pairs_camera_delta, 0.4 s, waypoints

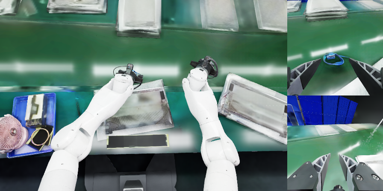R 354 -183 955, 50 -52 70, 85 47 -26, 24. L -66 -125 1013, 15 -34 93, 97 25 -6, 79. Camera 933, 6 -37 -93

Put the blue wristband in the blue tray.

R: position x=+0 y=+0 z=+0 rotation rx=-0.1 ry=-0.2 rz=+0.1 grip=+1 | L: position x=-1 y=-8 z=+25 rotation rx=+0.6 ry=-1.0 rz=-0.1 grip=+1
